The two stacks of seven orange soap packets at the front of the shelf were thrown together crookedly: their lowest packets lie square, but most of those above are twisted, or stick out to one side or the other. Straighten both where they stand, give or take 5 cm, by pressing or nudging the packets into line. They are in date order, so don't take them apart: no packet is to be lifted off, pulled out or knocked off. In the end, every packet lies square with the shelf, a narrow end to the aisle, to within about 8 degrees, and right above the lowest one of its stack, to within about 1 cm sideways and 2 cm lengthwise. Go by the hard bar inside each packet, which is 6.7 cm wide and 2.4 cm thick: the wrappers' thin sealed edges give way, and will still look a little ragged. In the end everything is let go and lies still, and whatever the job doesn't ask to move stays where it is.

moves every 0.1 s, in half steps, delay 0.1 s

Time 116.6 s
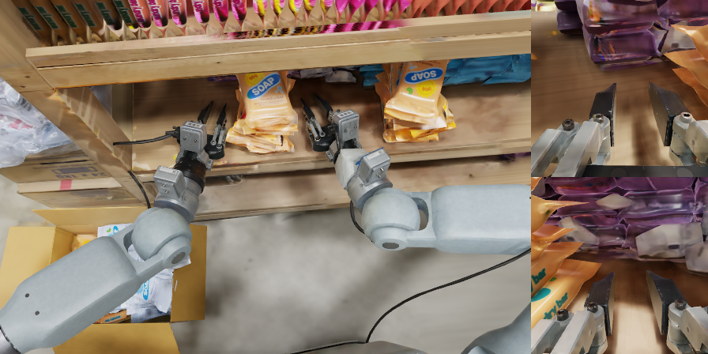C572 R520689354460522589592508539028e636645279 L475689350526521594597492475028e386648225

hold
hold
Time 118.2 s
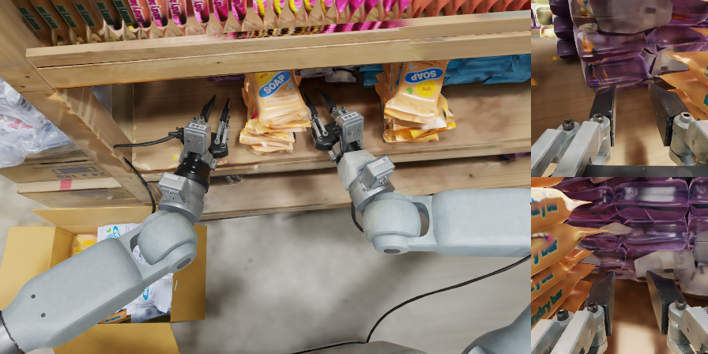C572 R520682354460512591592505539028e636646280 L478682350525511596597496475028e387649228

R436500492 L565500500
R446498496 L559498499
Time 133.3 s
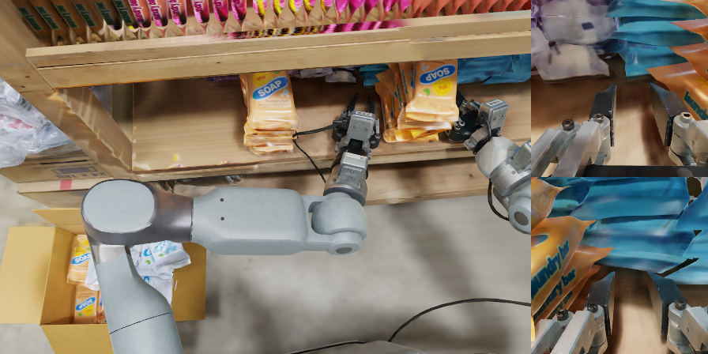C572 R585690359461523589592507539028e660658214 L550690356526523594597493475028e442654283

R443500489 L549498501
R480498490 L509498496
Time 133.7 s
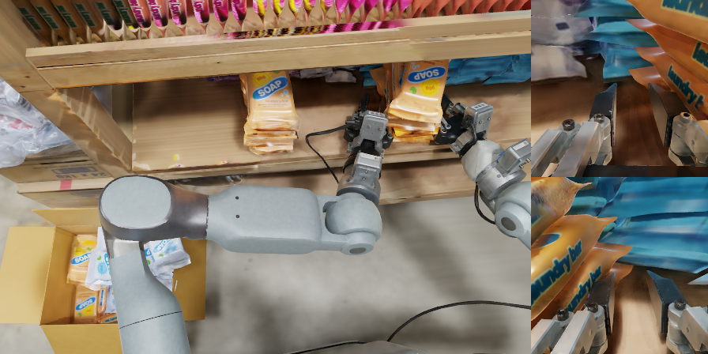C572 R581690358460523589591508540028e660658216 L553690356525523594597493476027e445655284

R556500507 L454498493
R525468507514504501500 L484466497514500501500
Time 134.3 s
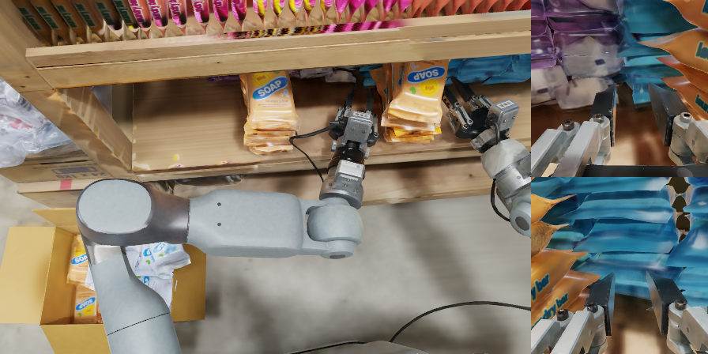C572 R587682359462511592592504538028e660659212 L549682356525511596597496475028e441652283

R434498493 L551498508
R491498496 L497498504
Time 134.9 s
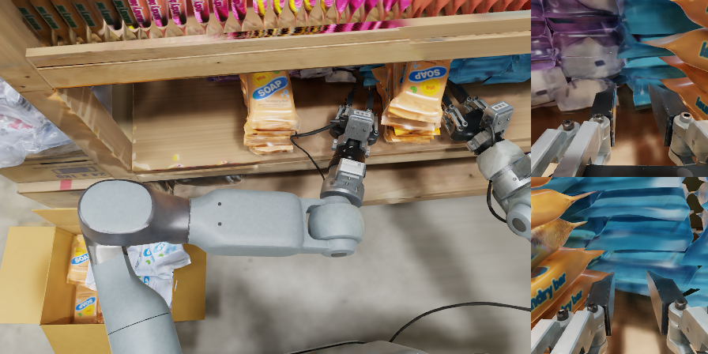C572 R587682359460511591592504540028e660659211 L546682356524511596597496476028e439653282

R501446504516498501500 L500448498516502501500
R473458501512500500500 L524464505512500502500
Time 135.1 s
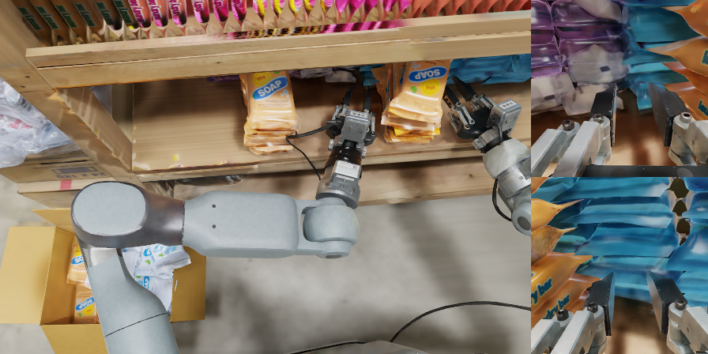C572 R588679359460508591592503540028e660659211 L545679356525507596597497475028e438653282

R447486498 L550488506
R429498488 L561498502
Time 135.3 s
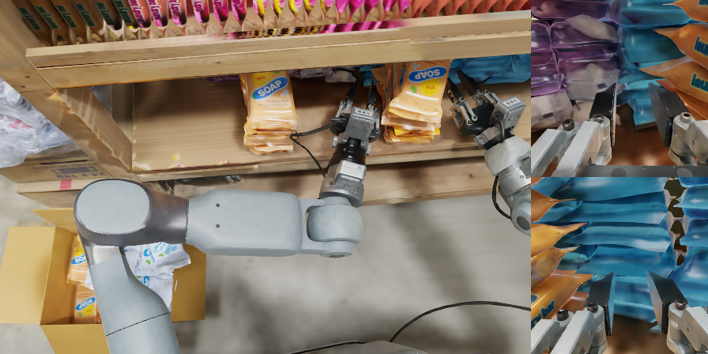C572 R587676360462505592592502538028e660659212 L549676356525504597597499475028e441652283

R436498485 L551498500e550522514
R491498492 L503496494e498518500
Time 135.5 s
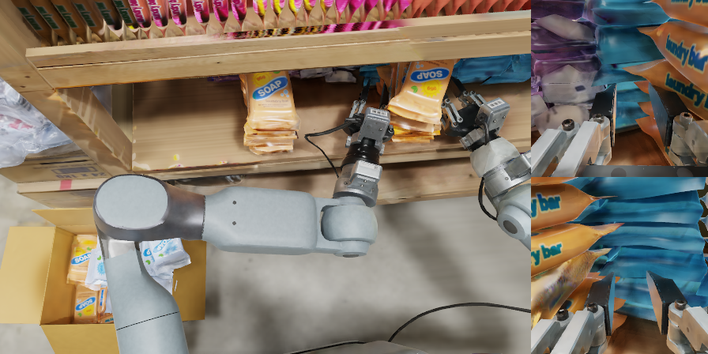C572 R580676359462504592592501538028e660658215 L554676356525504597597500475028e446653284

R539498497 L452498495
R569498503 L428498492
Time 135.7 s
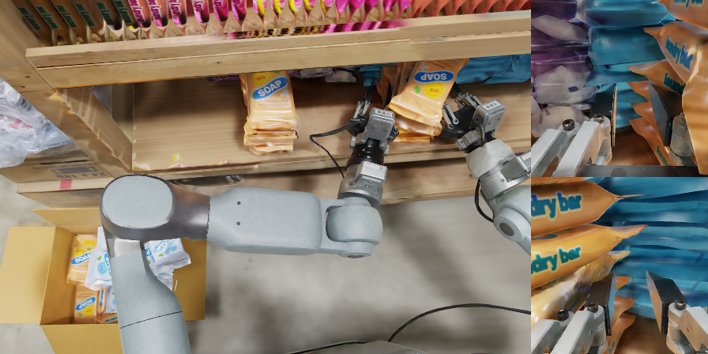C572 R580676358460504592592502540028e660659214 L553676356525504597597499475027e445654284

R558498507 L453498493
R525476509 L484474497
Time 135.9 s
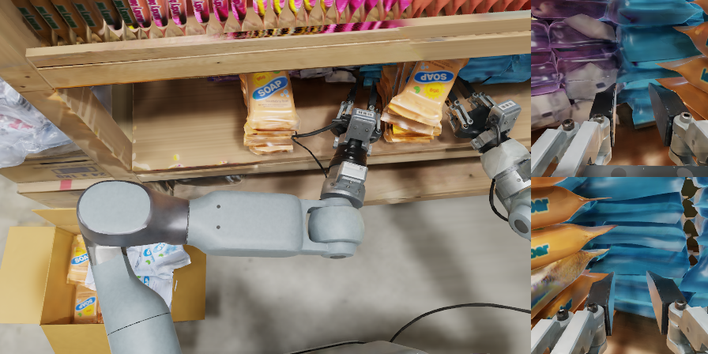C572 R587676358460504592592502540028e660660210 L546676356525504597597499475028e439654282

R500452508502498500500 L502450502
R471456502 L525454507
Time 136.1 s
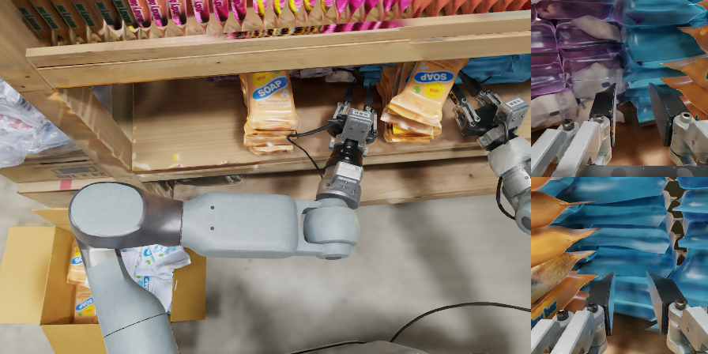C572 R589674359460505592592502540028e659660209 L545674356525505597597499475028e438652282

R447482498 L552480504
R431496491 L560496504
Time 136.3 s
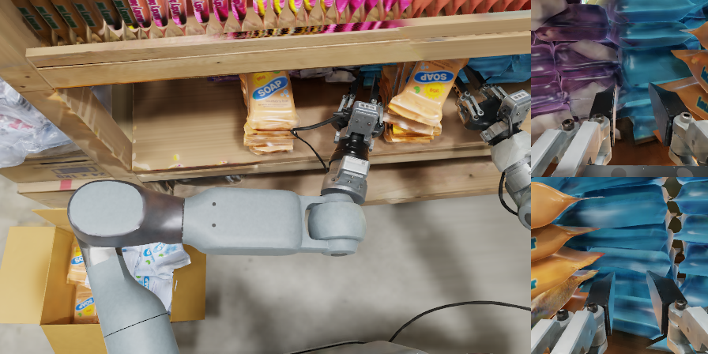C572 R586670360461504592592501539028e660660211 L549670356525504597597499475028e440651282

R435498489 L550498506e550518516
R491498496 L498498502e498516500
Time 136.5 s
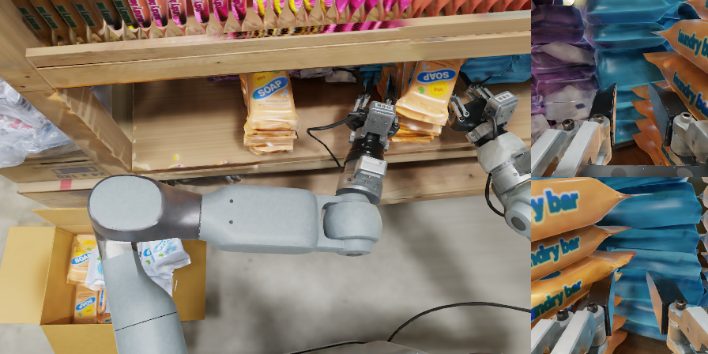C572 R581670359461504592592501539028e660659214 L555670356525504597597499475028e445651284

R537498499 L452500497
R569498503 L428498492
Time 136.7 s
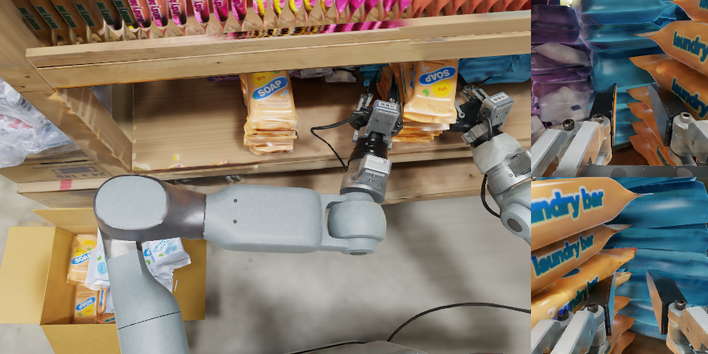C572 R580670358459504591591501541028e660659213 L553670357525504597597499475027e444653284

R558498507 L453498493
R522472504 L487472493
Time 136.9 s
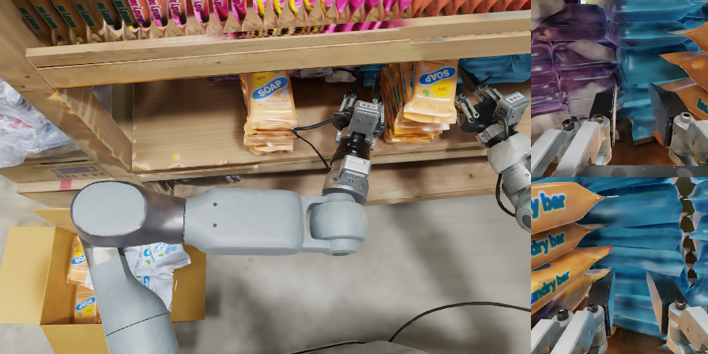C572 R587670359459504591591501541028e659660210 L546670356525504597597499475028e438653282

R496446501 L505446497
R494430499 L504430499
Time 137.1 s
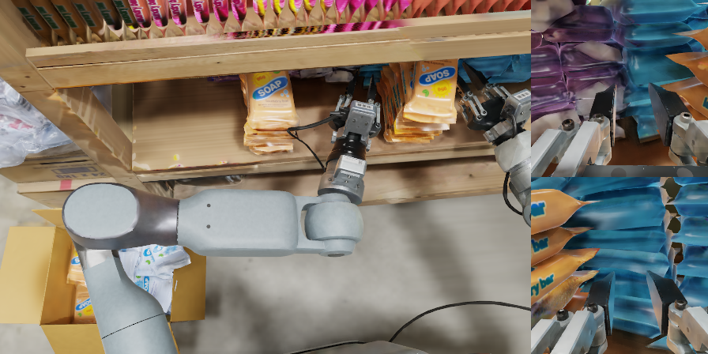C572 R588668359460505592592502540028e659661209 L545668356525505597597499475028e436651281

R496436499 L502434498
R474460497 L524460501
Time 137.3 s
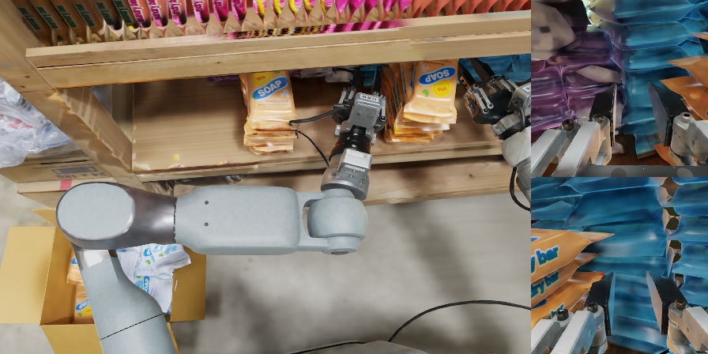C572 R588662359460504591592502540028e659662209 L546662356525505597597499475028e437648281

R448482496 L548482503
R432496493 L558498505
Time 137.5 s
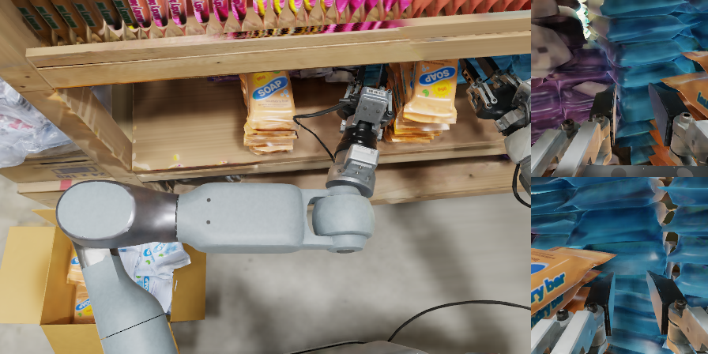C572 R586659359461504592592501539028e659662210 L549658356525504597597499475028e439647282

R438498494 L549498510
R490498490500490500500 L496498497500508498500e477514493
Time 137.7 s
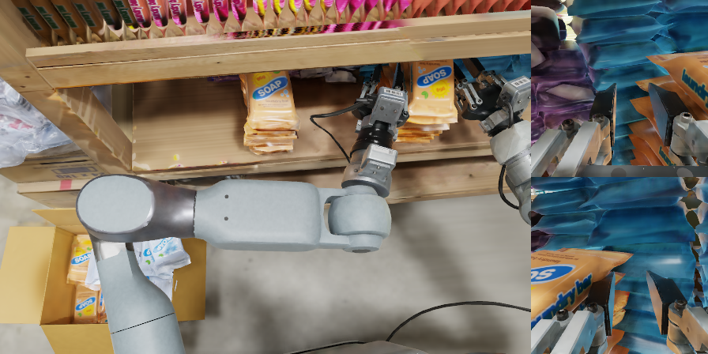C572 R581658359461504592592501539028e660661213 L555658356525504597597499475028e444647284

R534500482500478502500 L454500483500518498500e407516467
R564500486500478502500 L434502473498520498500
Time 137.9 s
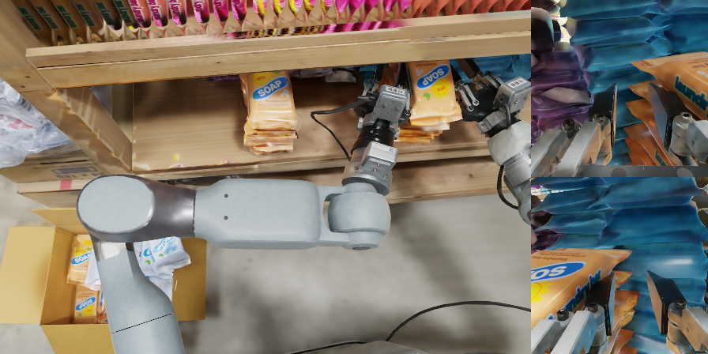C572 R579659357455504589589502545028e660661212 L554658356529503596596499471027e441648282

R569504473498490500500 L459504451496516499500
R545506448496492499500 L479508431496514499500
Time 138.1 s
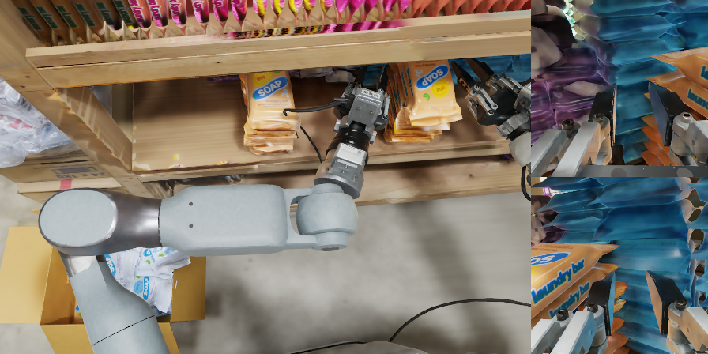C572 R586659355449504586586502551028e659663206 L547659353535504594594498465028e430649278

R527506436494490501500 L493506419496514499500
R521508435496490501540 L490508425494512499540
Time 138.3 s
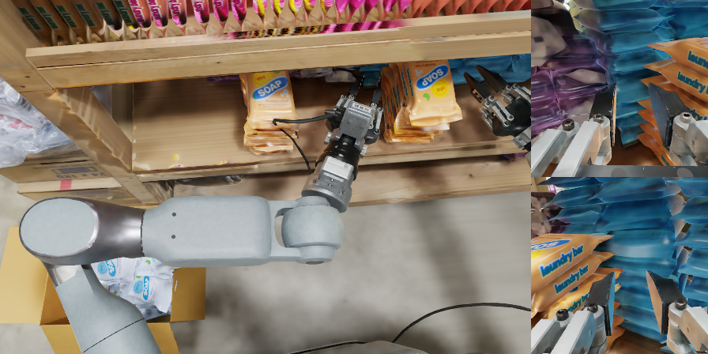C572 R590660349446506584584503554028e657665199 L545660346540505592592497461028e425649275

R519510432496492501540 L495512424494510499540
R514514438496494499540 L498508428496510497540
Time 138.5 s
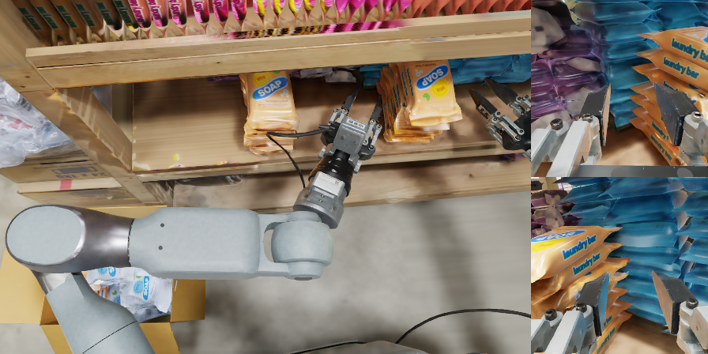C572 R592661342443507582582505557048e655666193 L544661339543507590590496457047e421649273

R508506459498496500540e483516464 L501506451498508498540
R507506467498496500532e485514473 L497508461498504500533
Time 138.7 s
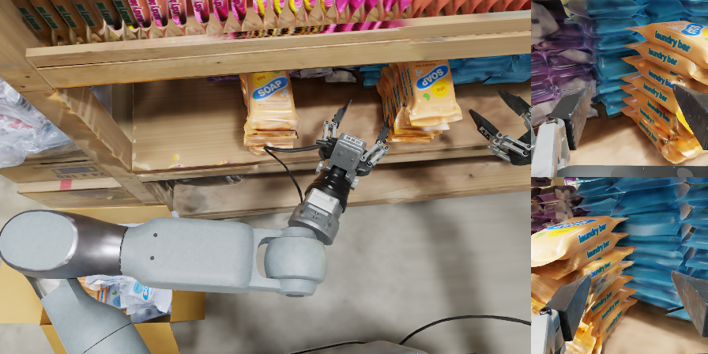C572 R593662337442508581581505558075e653668187 L544662333546508589589495455074e419650271

R505504466498494500520 L497510463496504499521
R506506469498496502507 L497510463496506499508
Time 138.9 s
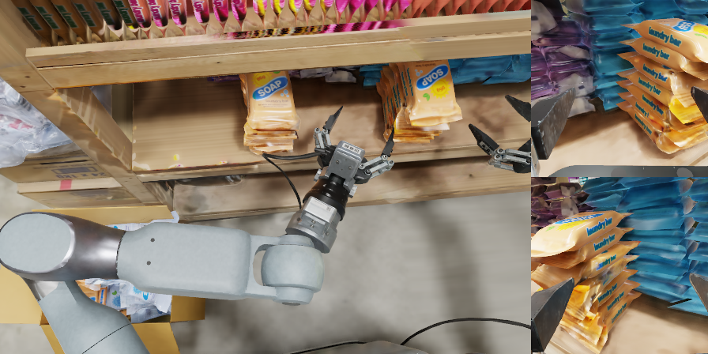C572 R594663333440509580580505560098e651669184 L544663330547508588588494454097e418650271

R507506475498496502500 L498508471
R504504478 L499506475
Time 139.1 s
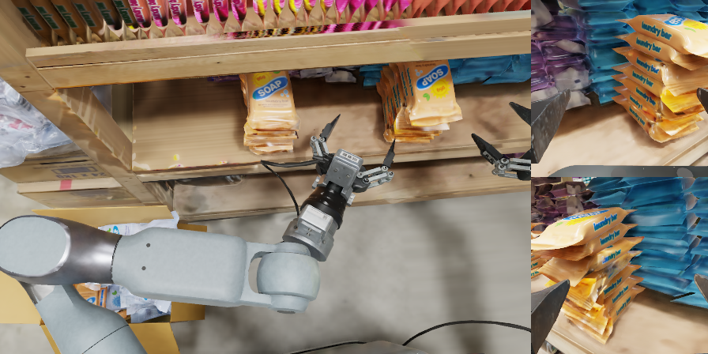C572 R595664330439509579579506561101e650669182 L544663326548509587588494452101e417650270

R505502485 L500504480498502500500
R503502486498498500500 L499504484
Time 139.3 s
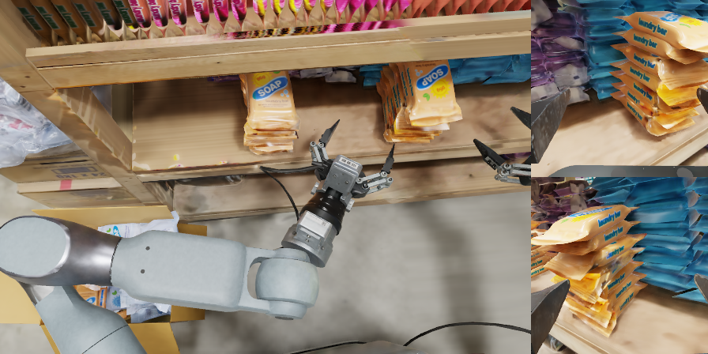C572 R595664328438509578579507561101e649669180 L543664324549509587587493452101e416651270

R500502488 L498502487500502500500
R504502491 L498502489
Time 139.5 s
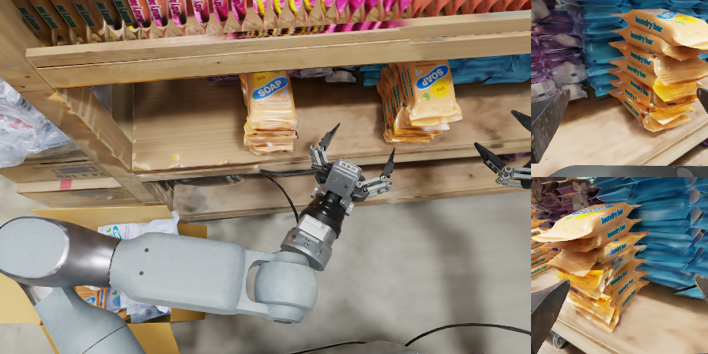C572 R595664327438510578578507562101e648669179 L543664323549509587587493451101e416651269

R504502491 L498504489498502500500
R502502490 L498504489
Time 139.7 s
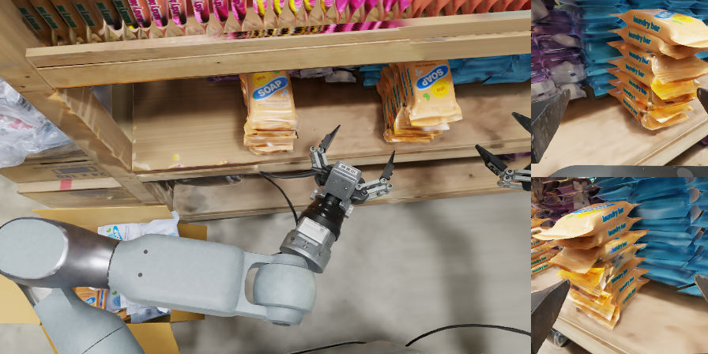C572 R596665326438510578578507562101e648670178 L543664322550509586587493451101e416651269

R500502492500498500500 L498502489
R499500496 L499500494
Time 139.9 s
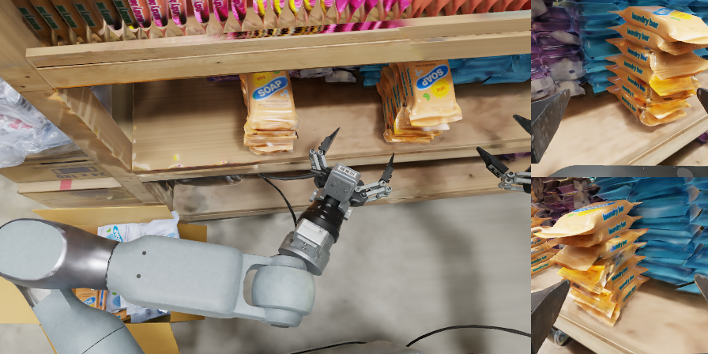C572 R596665325437510577578507562101e647670177 L543665321550510586587493450101e415651269

hold
hold
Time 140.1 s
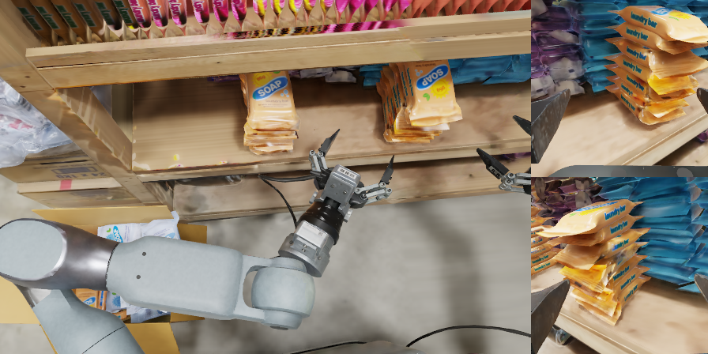C572 R596665325437510577578507562101e647670177 L543665320550510586586493450101e415651269

hold
R491488527496504497466 L501486527498496502466
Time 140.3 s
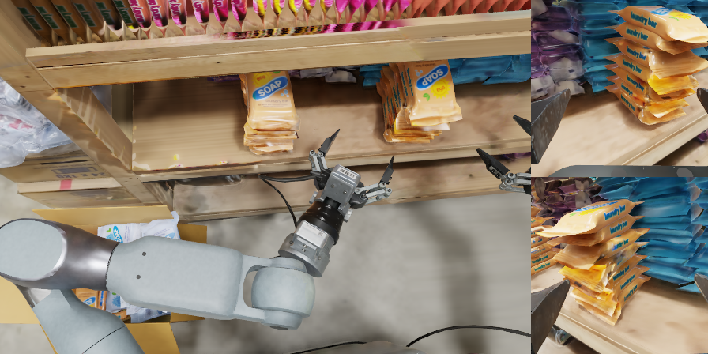C572 R596665325437510577578507562101e647669177 L543665321550510586587493450101e415651269

R484476552493508497466 L506474554494492501466
R476470552494506497474 L506462564496490499474
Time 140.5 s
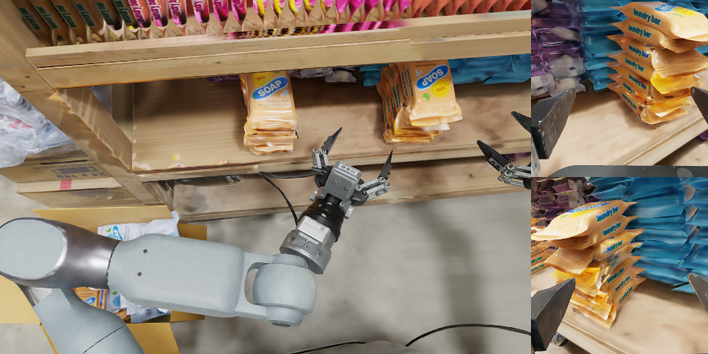C572 R596664329439512579580508560084e649669180 L544665323549513586587492452084e416650269

R475472554496510497462 L508466565496488501462
R476474561494514497469 L509470569495486503468
